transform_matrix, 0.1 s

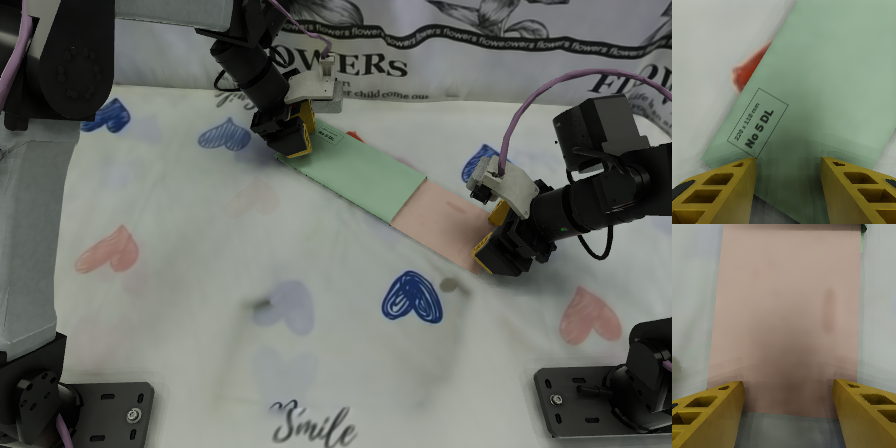R 217 -204 15, 28 44 -85, 84 -54 0, 60. L 403 45 22, -5 -49 -87, -99 12 -1, 42. Camera -97 21 520, 56 -3 -83, -4 -100 1
right matrix: 0.462 0.841 0.282 0.217 0.718 -0.541 0.439 -0.204 0.521 -0.001 -0.853 0.015; gripper: 0.060
left matrix: -0.108 -0.993 -0.055 0.403 -0.861 0.121 -0.494 0.045 0.497 -0.006 -0.868 0.022; gripper: 0.042

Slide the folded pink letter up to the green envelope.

right matrix: 0.476 0.834 0.277 0.231 0.714 -0.551 0.432 -0.185 0.514 -0.008 -0.858 0.012
left matrix: -0.097 -0.993 -0.067 0.399 -0.877 0.117 -0.465 0.050 0.470 0.013 -0.883 0.012
